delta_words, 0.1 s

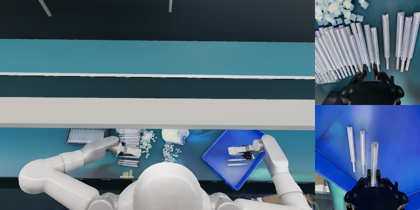R 554 1167 211, 0 100 0, -5 0 100, 12. L -225 1196 245, 6 99 15, -21 16 -96, 14. Camera 1244, 0 90 43, 100 0 0

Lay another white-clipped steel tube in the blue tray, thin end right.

R right 0 close 12 L left 29 down 14 near 34 tipnear 8 ccw 8 tipleft 3 close 1
